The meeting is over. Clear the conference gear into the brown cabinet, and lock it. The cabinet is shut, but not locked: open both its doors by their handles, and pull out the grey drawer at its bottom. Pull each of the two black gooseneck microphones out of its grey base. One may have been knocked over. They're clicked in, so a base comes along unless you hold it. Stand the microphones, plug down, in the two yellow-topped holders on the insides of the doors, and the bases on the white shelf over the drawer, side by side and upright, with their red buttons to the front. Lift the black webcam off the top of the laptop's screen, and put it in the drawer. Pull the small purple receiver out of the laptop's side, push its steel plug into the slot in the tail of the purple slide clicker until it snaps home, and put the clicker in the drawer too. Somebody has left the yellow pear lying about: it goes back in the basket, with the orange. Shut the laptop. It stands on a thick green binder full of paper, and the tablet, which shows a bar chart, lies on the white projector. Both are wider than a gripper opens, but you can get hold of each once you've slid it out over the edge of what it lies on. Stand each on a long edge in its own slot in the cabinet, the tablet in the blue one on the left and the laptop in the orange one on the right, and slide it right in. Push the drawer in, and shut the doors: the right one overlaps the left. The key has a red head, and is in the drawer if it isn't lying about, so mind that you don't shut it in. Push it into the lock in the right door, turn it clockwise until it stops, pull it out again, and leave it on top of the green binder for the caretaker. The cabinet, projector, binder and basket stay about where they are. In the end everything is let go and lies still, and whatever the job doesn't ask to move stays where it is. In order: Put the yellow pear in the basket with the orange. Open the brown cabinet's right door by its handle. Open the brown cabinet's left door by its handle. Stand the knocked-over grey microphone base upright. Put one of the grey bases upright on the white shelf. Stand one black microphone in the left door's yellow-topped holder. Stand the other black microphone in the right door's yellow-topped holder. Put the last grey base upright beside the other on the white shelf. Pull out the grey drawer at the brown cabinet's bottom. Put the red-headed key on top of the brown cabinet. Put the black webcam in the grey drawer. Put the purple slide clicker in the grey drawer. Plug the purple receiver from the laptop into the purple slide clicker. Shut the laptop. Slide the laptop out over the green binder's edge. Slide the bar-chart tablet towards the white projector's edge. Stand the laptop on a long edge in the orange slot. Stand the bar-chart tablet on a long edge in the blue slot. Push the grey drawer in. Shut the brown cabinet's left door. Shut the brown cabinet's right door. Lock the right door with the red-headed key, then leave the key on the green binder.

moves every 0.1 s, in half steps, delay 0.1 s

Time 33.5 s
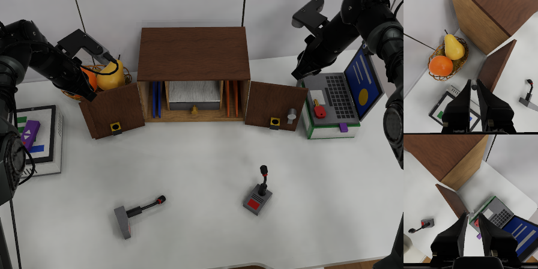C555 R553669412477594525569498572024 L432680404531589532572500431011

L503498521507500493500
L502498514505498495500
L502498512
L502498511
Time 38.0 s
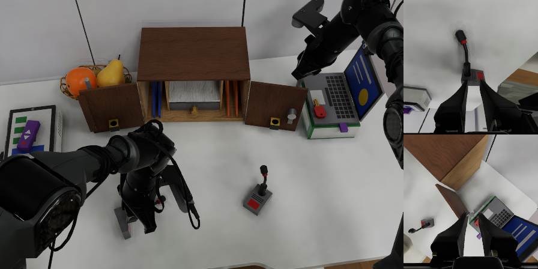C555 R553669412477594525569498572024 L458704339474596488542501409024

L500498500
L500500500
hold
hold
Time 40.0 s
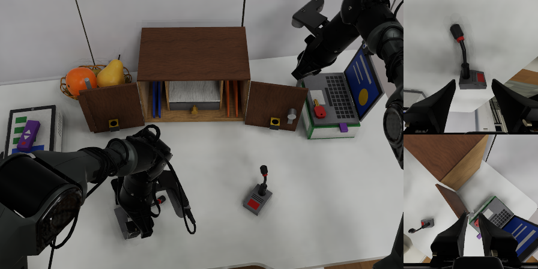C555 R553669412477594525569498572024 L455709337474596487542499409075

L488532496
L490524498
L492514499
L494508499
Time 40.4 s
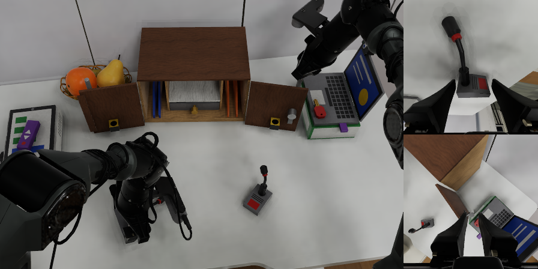C555 R553669412477594525569498572024 L454712337474596488541499409075

L494506499
L496506499
L494506499
L496504497
hold
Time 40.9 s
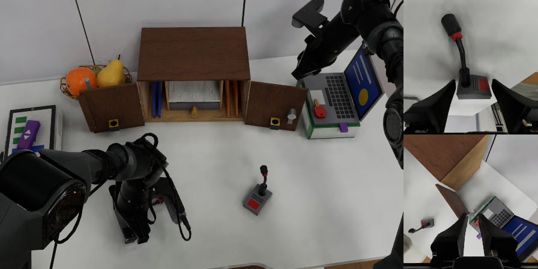C555 R553669412477594525569498572024 L454713337474596488541499409075

hold
hold
hold
L500500500500500502460
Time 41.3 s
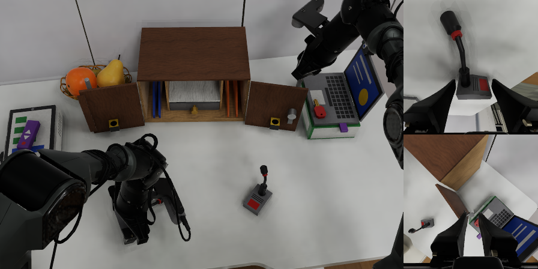C555 R553669412477594525569498572024 L454713337474596488541500409075

L500500500500500502460
L500500500500500502460
L500500500500500500460
L500500500500500500460
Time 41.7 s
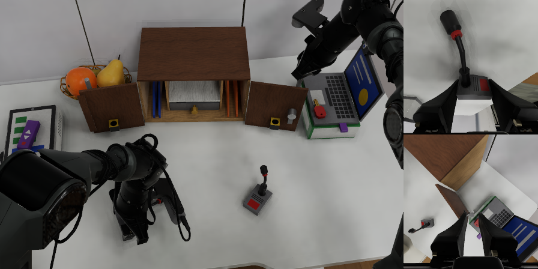C555 R553669412477594525569498572024 L453713337474596488542500409058

L498500502498500500460
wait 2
L502488500
L502476500
L498466512511500496490
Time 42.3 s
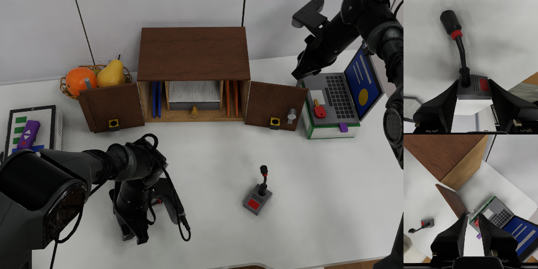C555 R553669412477594525569498572024 L453713336473595487542499409058

L496456524522498489490
L493460543543496474490
L488470559558496465490
L496472564568496454490
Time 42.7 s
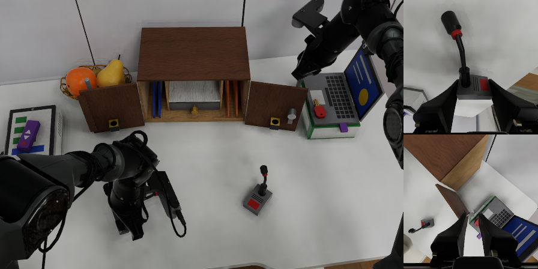C555 R553669412477594525569498572024 L451708340482598502543510411058

L506466566573498449490
L520454554570500442490
L531446546568502440490
L553460551560506433490
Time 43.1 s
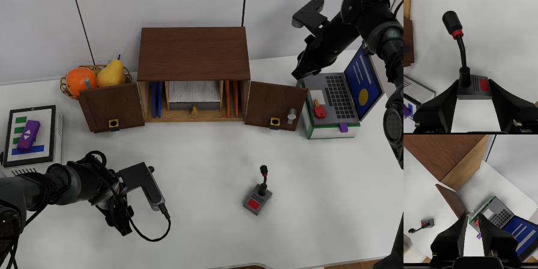C555 R553669412477594525569498572024 L451706347505594533549527417058

L572476558552506427490
L590496559537508419490
L596514556526508413490
L585514540517504410490
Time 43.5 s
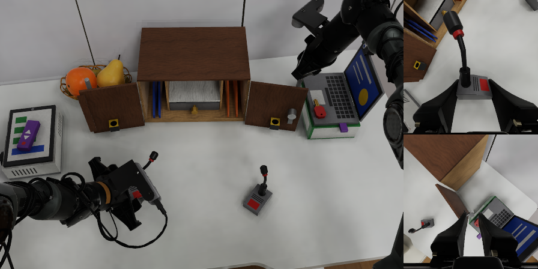C555 R553669412477594525569498572024 L461707355538575554558526423058

L575506524513504409490
L554498517510500427490
L537498512509500443490
L520498513510498465490
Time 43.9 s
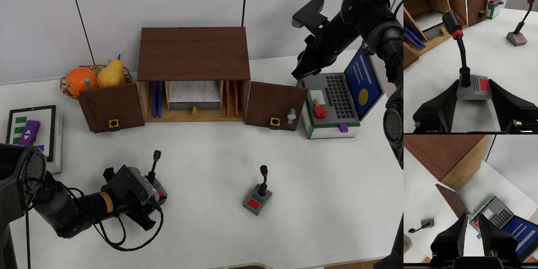C555 R553669412477594525569498572024 L472714358567549555564499423058

L512500514509500481490
L506494513509500491490
L504496513507500495490
L503496509505500497490
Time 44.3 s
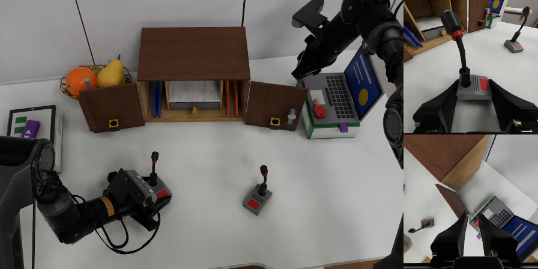C555 R553669412477594525569498572024 L473715359570543557564495424058

L501494508
L501494506
L501494504
L499494506
L499494504
L499496504
L501496504
L499496504
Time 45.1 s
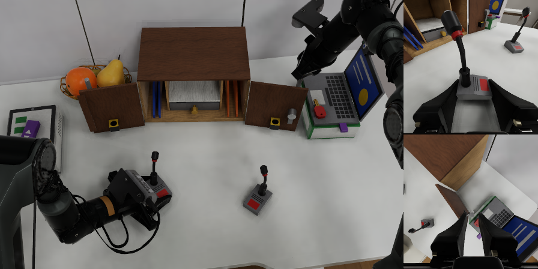C555 R553669412477594525569498572024 L474715359571542557564496423058

L500496502
L502496502
L502496502
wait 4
R484496497504498503535 L500498500502500500516
R469492493507498505535 L500498500502500500516
R428480480514498512520 L498492498502500500513
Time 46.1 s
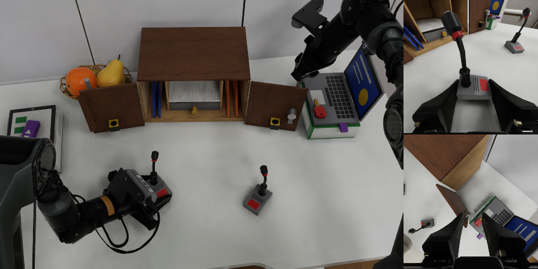C555 R552669412477594525569498573047 L474715360571541557564496424065

R398468469521498518500 L496490497
R372460451528500527500 L491470491498502500500
R364454439529502531500 L486454484
R365466434529504535500 L481450481496514501500
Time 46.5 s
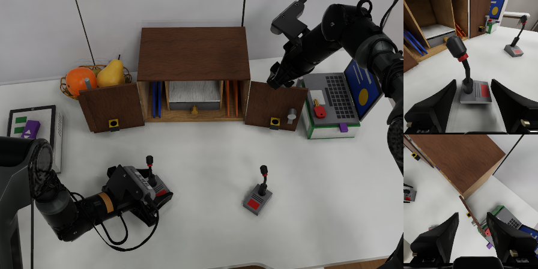C555 R536665405469588535567494574058 L473710361571538559564498423072

R369478432524506536500 L479454480494526501500
R371508433518508537500 L461476479492540511500
R375528433512510536500 L444490485493548517500
R384546427509512534500 L439506486492540523500
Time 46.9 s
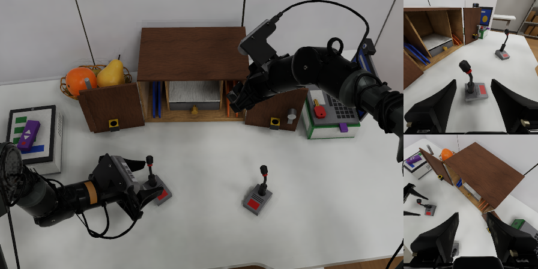C555 R512666391453575547569497572058 L467702360581539545549498413072

R391552420509514534500 L444514485492530523500
R410554406509516534500 L465516488493514517500
R426554397511516532500 L483512493494506509500
R443562402512516528500 L492508497495500505500
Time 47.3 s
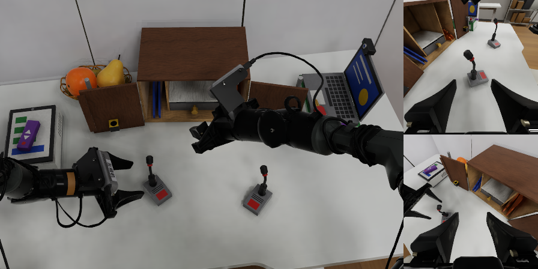C555 R496676374445564553573506569058 L461702358583546532537499407072

R454568407514518525500 L494506501
R453588428516516517500 L494506501
R449606441515514508500 L494506501
R453614452518510503500 L496504501
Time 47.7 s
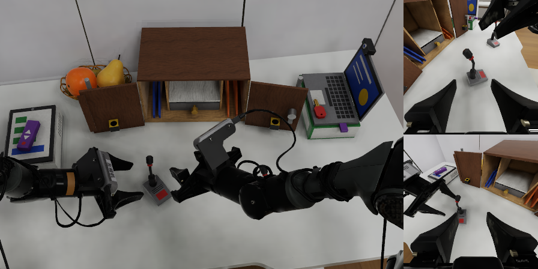C555 R488687360442555561576508565058 L461703358582547532537499407072

R457614453520508501500 L498504502
R472588463518506501500 L498502500
R482560475514504502500
R491528491510504504500
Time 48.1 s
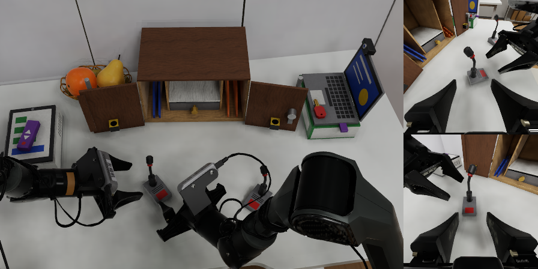C555 R482706351444549567577500564058 L460703358582548532537499407072

R496510499506504503500
R497502504
R499502506
R499504506
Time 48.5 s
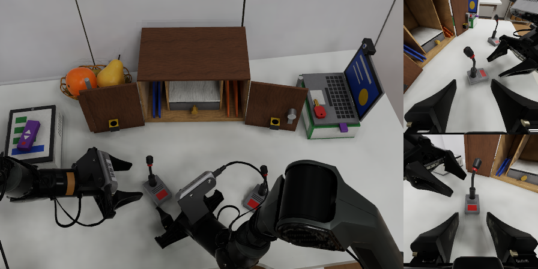C555 R481707350444547568577499564058 L460703358582548532537499407072

R499504504
R499504504
hold
hold
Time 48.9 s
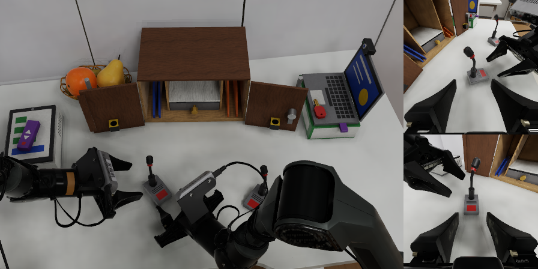C555 R481707351445547569578499563058 L460703358582548532537499407072

hold
hold
R495502505 L506502501502494500463
R492506509 L510504500502490498463
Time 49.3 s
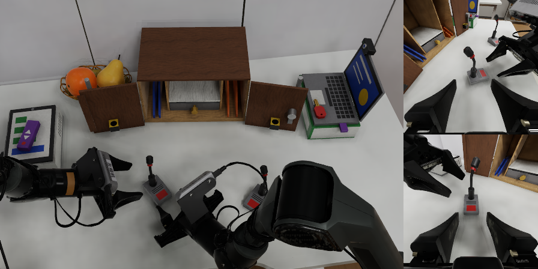C555 R481708351445547569578499563058 L460703358581548532538499407058

R483512519 L518510501500480498477
R477518527 L526514502500474498495
R474522532 L530518505500476500500
R475526530 L529522511500480500500
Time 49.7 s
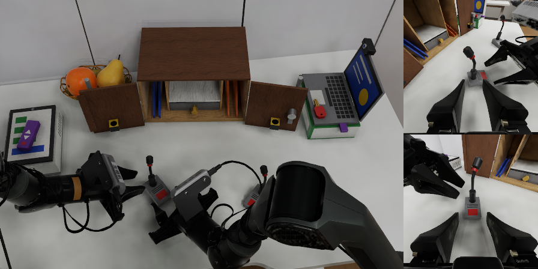C555 R477709355445545570579500562058 L464705358577548542548498413035

R482522523 L528522515500488502500
R487518518499496496500 L526526512500492502500
R494512509499496496500 L521524507
R497508504499496496500 L515520507
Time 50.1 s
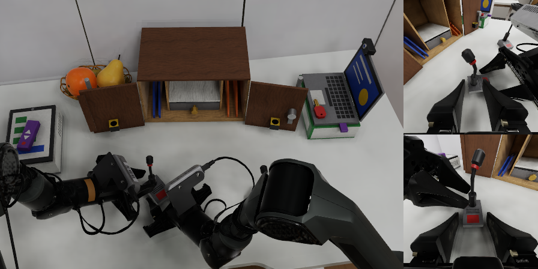C555 R474712358445545570579501561058 L468707360575548546553499415035

R500506502499496496500 L509514506
R500506500499496496500 L505510505
R500506502 L503506505
R500506500 L504506503
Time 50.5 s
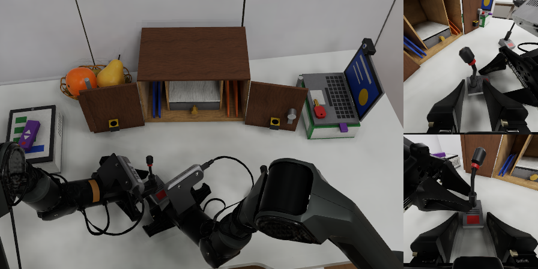C555 R474712358445546570579501562058 L468708360574548546553499416035

R500504500 L504506503
L502506502
L502504502
L500502500
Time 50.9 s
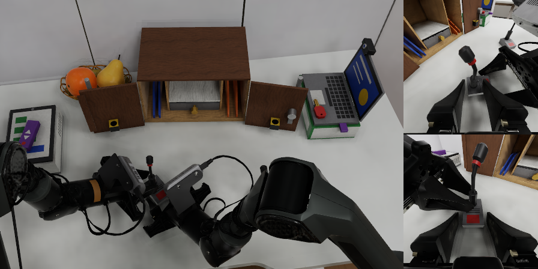C555 R474713358445547569578500563058 L469709361574549546553499415035

hold
hold
R500500502500500500460 L500500500500500498466
R500500502500500500460 L500500500500500498466
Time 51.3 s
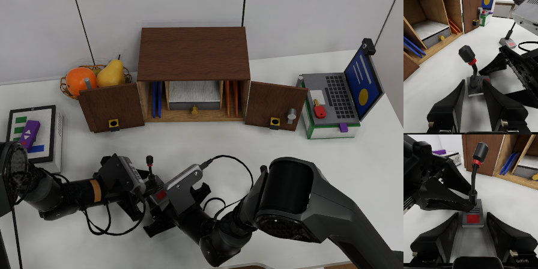C555 R474713358445547569578500563044 L469709361574549546553499415021

R500500500500500500460 L500498500500500498480
R500500500500500500462 L500498500500500498486
R500500500500500500462 L500498500500500498486
R500500500500500500462 L500498500500500500486
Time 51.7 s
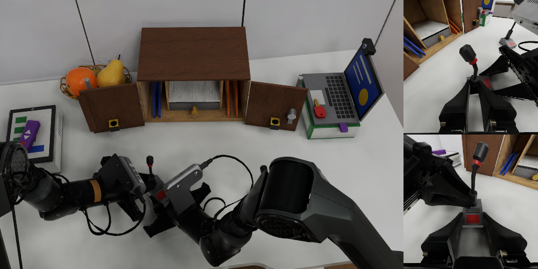C555 R474713358445547569578500563040 L469709361574548546553499415015

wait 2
L500496500
L500494500
L500484498
L500472498
L500458498
L503448496
L501442506503492496490
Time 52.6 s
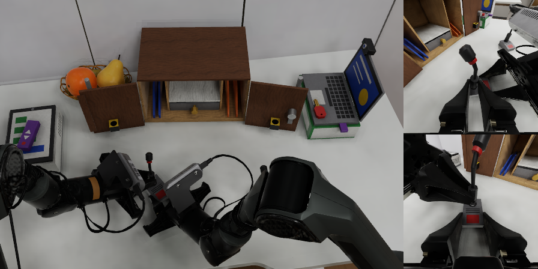C555 R474712358445547569578500563040 L469705361574548547553500415015

L499440516505482495490
R500496498 L487444532509462495490
R502492500 L474446548513444494490
R513472510502506500490 L447458550512430498490
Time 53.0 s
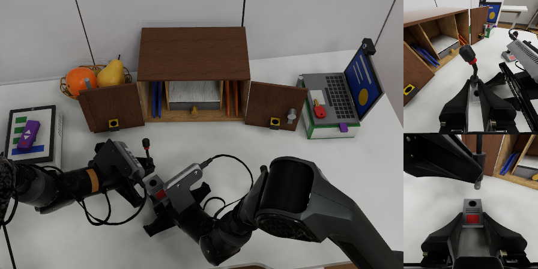C555 R474713358445547569578500563040 L468696365569544558563502423015

R521454518502510498490 L428468545512424502490
R550434544504522499490 L409480534507420505490
R576422569504534499490 L398488528505418509490
R587430603506548499490 L402486545505420507490
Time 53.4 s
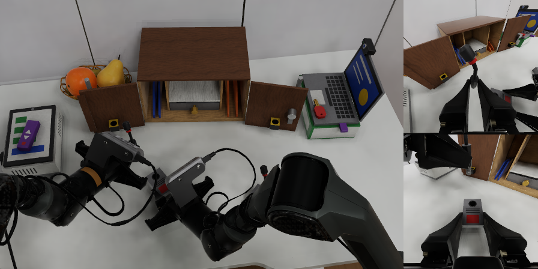C555 R479704363450547573582497557040 L456691374534539586591508460015

R584442621506556499490 L407482564505420505490
R573458639504562501490 L429482576503424496490
R561466652501564504490 L447488578500424490490
R561478652499564508490 L472508560493430483490
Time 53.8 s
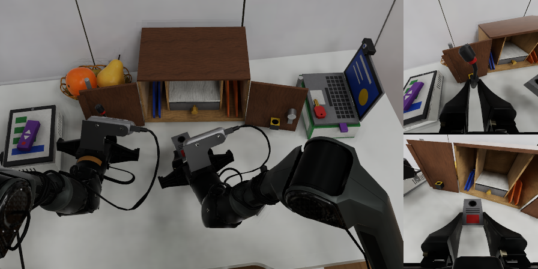C555 R491696384476544587596496528040 L444688386493536593599510503015

R564494642493562507490 L491524543485434479490
R556504604491548505490 L503536531483450479490
R545504572491536505490 L512540526483464479490
R524504536493520503490 L510536524490480486490
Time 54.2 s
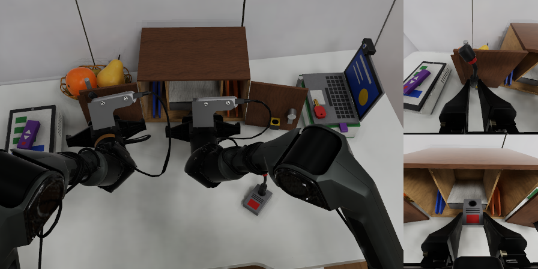C555 R499695402500545589600499501040 L442691393469543585594503533015

R510502516495510503490 L510530526495492491490
R501502504 L509524518
L508516513
L507508507
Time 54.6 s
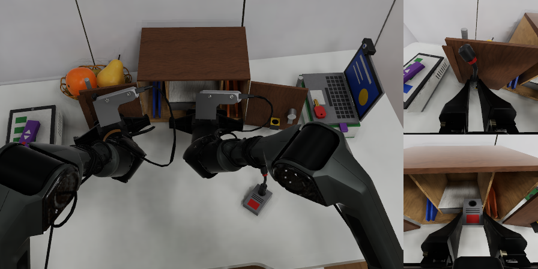C555 R501696405505547588600499495040 L443697396465547581592501539015

L507500507
L507496507
L507496507
L507496505
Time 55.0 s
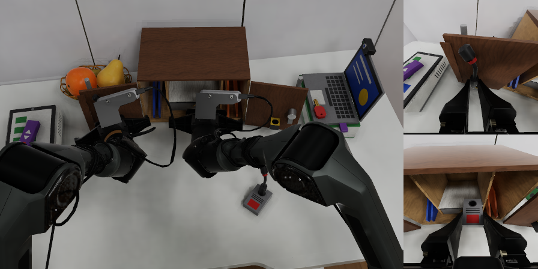C555 R501696405505547588600500495040 L443697396465547581592501540015

L507496505
L507498505
L503498505
hold
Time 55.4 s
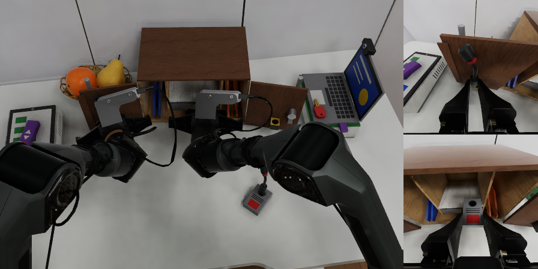C555 R501696405505548588600500495040 L444697397466547582592499538015

hold
hold
hold
R501500508 L502502498
R499500516 L504502499
